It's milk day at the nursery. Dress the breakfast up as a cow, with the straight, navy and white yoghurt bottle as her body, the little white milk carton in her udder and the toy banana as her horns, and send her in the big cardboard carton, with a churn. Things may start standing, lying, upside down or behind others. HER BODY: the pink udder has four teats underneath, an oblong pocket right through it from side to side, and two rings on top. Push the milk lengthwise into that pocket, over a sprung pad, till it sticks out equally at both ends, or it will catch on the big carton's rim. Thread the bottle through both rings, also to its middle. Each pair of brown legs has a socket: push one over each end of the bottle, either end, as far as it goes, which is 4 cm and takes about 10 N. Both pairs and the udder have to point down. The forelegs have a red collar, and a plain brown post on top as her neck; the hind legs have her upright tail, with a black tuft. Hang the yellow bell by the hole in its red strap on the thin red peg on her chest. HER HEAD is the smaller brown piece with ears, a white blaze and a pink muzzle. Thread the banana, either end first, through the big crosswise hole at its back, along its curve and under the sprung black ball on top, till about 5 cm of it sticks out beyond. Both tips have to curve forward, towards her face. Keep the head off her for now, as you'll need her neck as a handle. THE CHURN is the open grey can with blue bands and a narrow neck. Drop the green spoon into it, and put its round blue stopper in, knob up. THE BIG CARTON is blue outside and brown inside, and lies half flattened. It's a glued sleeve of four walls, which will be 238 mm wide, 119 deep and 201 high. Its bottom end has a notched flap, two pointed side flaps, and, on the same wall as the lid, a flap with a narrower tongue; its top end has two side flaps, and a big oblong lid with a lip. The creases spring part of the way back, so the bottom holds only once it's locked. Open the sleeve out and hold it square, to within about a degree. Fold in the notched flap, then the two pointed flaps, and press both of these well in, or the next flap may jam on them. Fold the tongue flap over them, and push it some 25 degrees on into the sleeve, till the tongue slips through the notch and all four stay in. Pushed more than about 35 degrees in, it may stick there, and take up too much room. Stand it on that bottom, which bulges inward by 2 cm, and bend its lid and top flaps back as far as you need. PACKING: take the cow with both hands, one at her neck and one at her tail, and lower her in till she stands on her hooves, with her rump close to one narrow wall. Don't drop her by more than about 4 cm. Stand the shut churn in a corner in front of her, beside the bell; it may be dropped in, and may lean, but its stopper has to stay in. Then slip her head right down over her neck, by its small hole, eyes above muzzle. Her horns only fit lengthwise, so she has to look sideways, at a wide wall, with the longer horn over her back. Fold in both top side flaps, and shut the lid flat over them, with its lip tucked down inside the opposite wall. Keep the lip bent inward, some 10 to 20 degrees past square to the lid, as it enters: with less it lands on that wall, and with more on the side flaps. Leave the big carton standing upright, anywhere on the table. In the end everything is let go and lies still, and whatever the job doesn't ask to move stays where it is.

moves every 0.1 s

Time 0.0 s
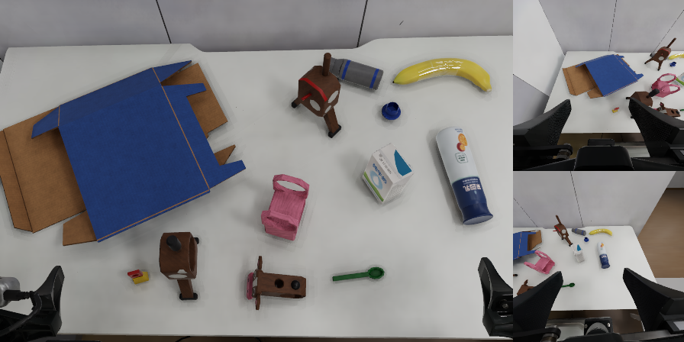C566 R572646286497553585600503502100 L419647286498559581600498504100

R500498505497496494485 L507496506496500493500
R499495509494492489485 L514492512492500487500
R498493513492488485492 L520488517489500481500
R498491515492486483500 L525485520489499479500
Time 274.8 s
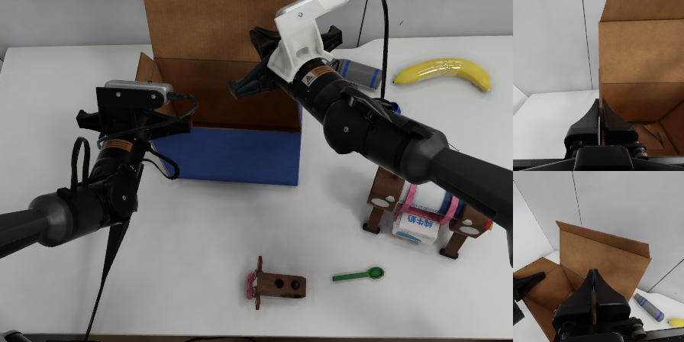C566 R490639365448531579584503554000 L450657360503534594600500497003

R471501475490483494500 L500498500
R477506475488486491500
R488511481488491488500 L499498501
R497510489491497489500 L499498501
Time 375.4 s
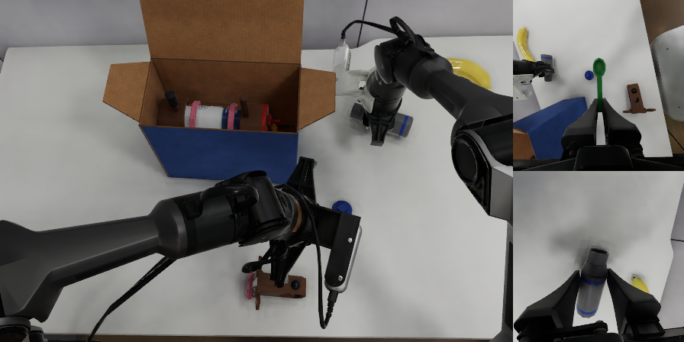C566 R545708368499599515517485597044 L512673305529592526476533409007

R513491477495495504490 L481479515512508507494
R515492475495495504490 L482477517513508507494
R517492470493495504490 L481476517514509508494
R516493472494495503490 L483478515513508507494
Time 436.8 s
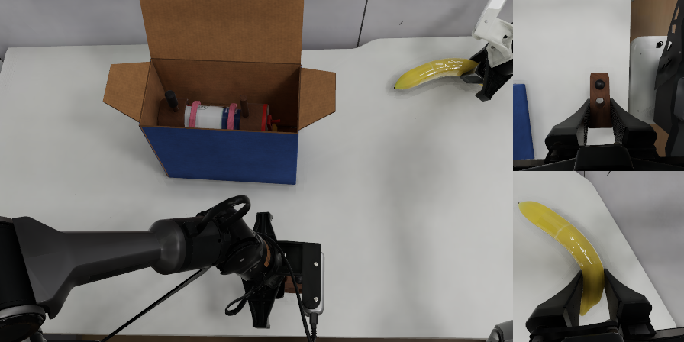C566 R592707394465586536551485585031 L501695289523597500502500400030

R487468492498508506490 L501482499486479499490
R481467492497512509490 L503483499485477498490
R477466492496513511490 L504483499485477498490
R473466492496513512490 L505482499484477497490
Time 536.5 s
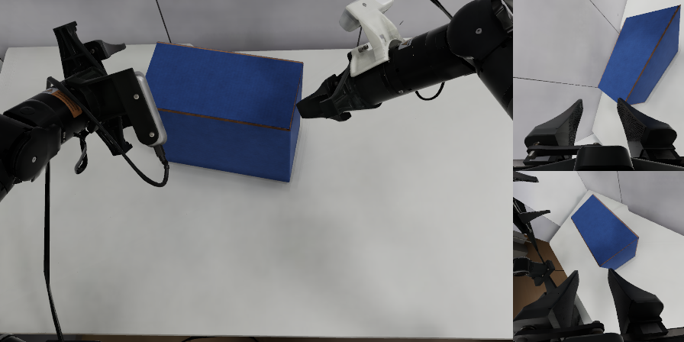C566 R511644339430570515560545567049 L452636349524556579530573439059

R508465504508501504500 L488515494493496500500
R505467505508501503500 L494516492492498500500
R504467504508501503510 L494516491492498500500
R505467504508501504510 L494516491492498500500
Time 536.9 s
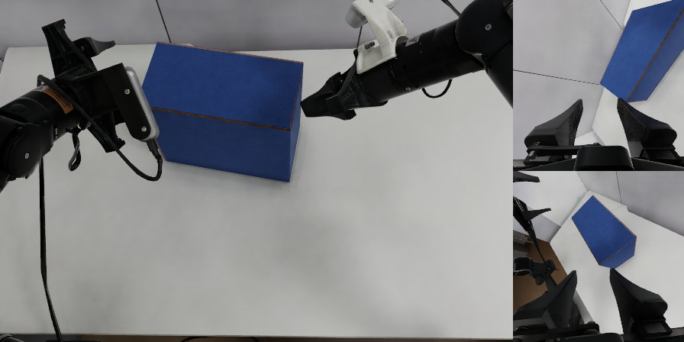C566 R512642339430570515560545567056 L449636350521556580532573440059

R506467504508501504506 L493516492492497501500
R506468505508501503500 L495516491492498501500
R504467504509501503500 L496516491493498500500
R504467504509501504500 L495516491493498501500
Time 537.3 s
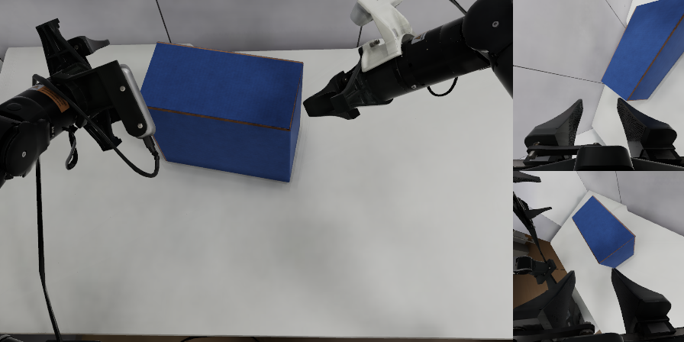C566 R513642339430570515559545566060 L448636351520556580534573441059

R504469504509501504500 L497516491492499501500
R503470505508501503500 L499516490492499500500
R502471505508501503500 L499516490493500501500
R501471504508501503500 L500516490492500501500
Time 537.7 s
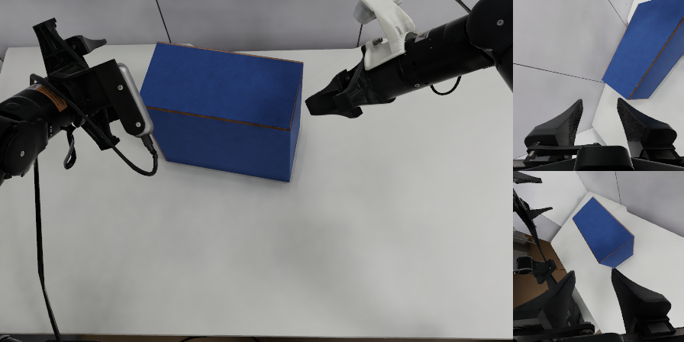C566 R514641339430570515559545567060 L447636351519556581534573441059

R501472505508501503500 L500516490492500501500
R501472505508501503500 L501516489492500501500
R501472504508501503500 L501516489492500501500
R501473504508501503500 L501516490492500500500
R501473504508501503500 L501516490492500500500
R501473504508501503500 L501516489492500501500
R501473504508501503500 L501516489492500501500
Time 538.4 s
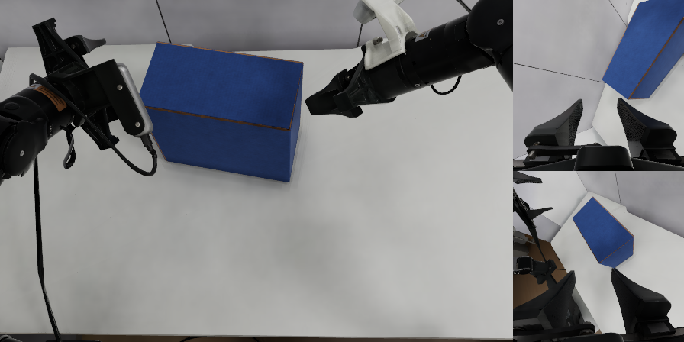C566 R514640339430570515560545567060 L447636351519556581534573441059

R501473504508501503500 L501516489492500500500
R501477504507501503500 L501516490492500500500
R501485503504501502500 L501516489492500501500
R501493502 L501516489492500501500
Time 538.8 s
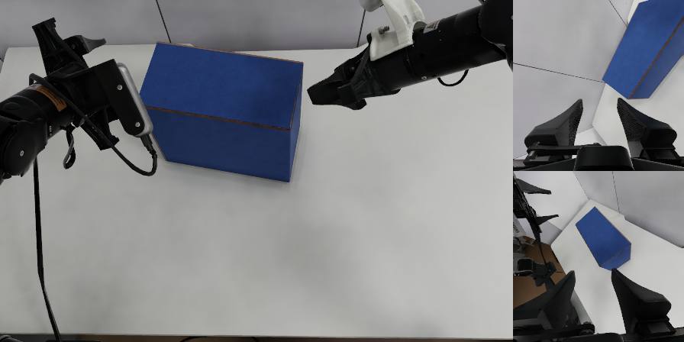C566 R514635340429568520559542569060 L447636351519556581534573441059

R500496501 L501516489492500500500
R500496501 L501516490492500500500
R499496501 L501516489493500501500
R499496501 L501516489492500501500
R500496501 L501516489492500500500
R499496501 L501516489492500500500
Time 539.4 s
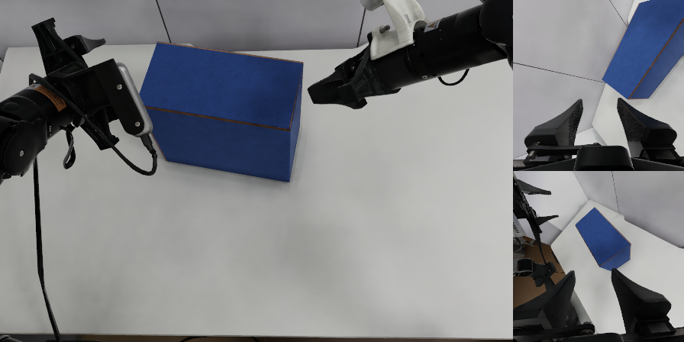C566 R514635340429568520559542569060 L447635351519556581535573441059

R499497501 L501516489492500501500
R500497501 L502516489492500501500
R500497500 L502516489492500501500
R500497500 L501516490492500501500
R499497501 L501516490492500501500
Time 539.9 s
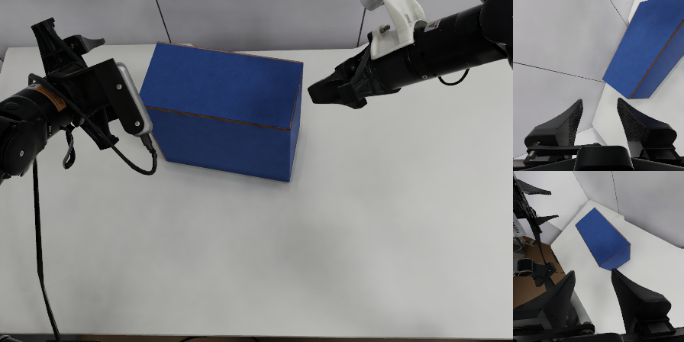C566 R514635340429568520559542569060 L446635351518556581535573441059

R499497501 L501516489492500501500
R499497500 L501517489492500501500
R499497500 L501517489492500501500
R499497500 L501517489492500500500
R499497500 L501517489492500500500
R499497500 L501517489492501501500
R499497500 L502517489492501501500
R499497500 L502517489492501501500
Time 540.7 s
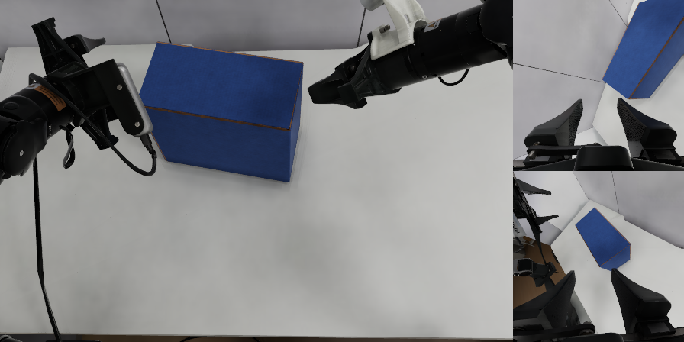C566 R514635340429568520559542569060 L447635351519556581534574441059

R500497500 L502517489492500500500
R500498500 L502517489492500500500
R500498501 L502517489492500500500
L502517489492500500500
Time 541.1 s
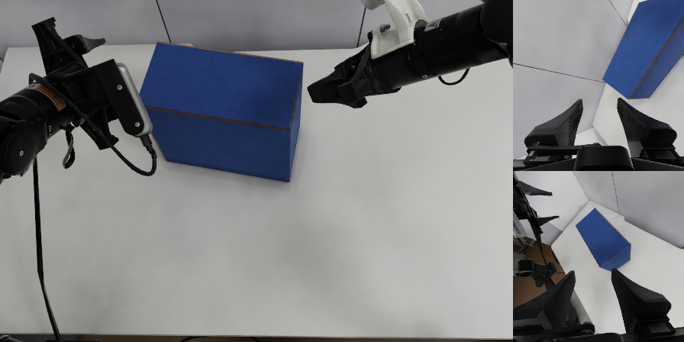C566 R514634340429567520559542569060 L447635351519556581534574441059

L501517489492500500500
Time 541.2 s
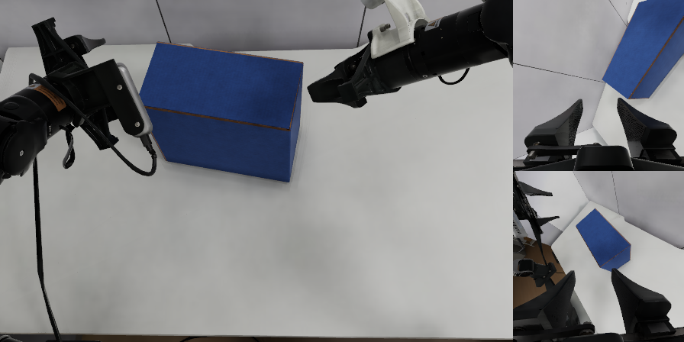C566 R514634340429567520559542569060 L447635351519556581534573441059

done
